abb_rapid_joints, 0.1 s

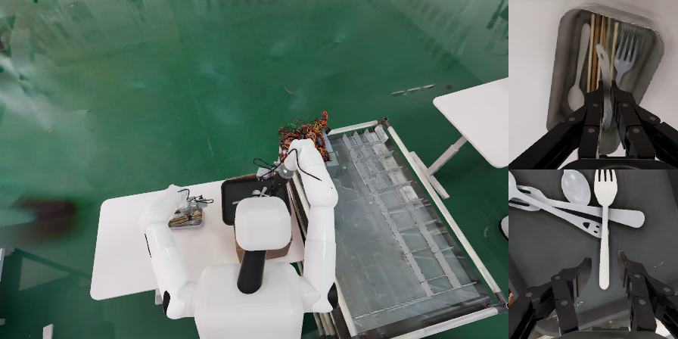R joints 130 -81 -111 23 -54 -90 32, 511 -112 356, 6 24 -97, 95 -32 -2, 28. L joints -109 64 130 -45 70 49 -36, 508 348 107, 16 9 -98, -94 -30 -18, 7. Camera -107 -27 1581, 52 0 -85, -3 -100 -2
T_ROB_R: MoveAbsJ [129.8,-81.4,-111.2,23.0,-54.0,-89.7,31.8], vmax, fine, tool0;
T_ROB_R: g_MoveTo 28.0;
T_ROB_L: MoveAbsJ [-109.0,64.2,130.1,-44.7,69.7,49.1,-36.0], vmax, fine, tool0;
T_ROB_L: g_MoveTo 7.2;

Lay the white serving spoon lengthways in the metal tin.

T_ROB_R: MoveAbsJ [129.9,-81.0,-111.3,23.8,-54.1,-89.3,32.1], vmax, fine, tool0;
T_ROB_R: g_MoveTo 28.2;
T_ROB_L: MoveAbsJ [-108.3,64.9,131.2,-46.4,72.6,47.2,-39.0], vmax, fine, tool0;
T_ROB_L: g_MoveTo 0.0;
